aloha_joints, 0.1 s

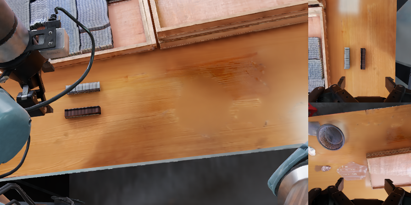R joints 46 -127 112 -96 -70 -41, 374 -361 412, 48 1 -88, -2 100 0, 87. L joints 56 -122 140 -109 -90 -132, 282 280 135, 0 1 -100, -99 -14 0, 88. Camera 7 5 713, 39 10 -91, 4 -100 -9
[0.970, -2.122, 2.447, -1.897, -1.567, -2.304, 1.00, 0.802, -2.222, 1.947, -1.668, -1.228, -0.721, 1.00]

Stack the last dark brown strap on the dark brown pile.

done
